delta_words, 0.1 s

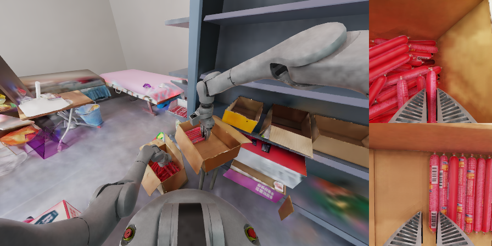R 135 505 550, 9 99 6, -41 -2 91, 25. L -126 818 579, 14 89 43, 77 -37 52, 15. Base. Camera 987, 0 58 81, 100 0 0

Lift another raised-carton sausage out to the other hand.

R down 1 away 1 tipaway 0 close 1 L right 0 tipaway 0 close 7 B500500500
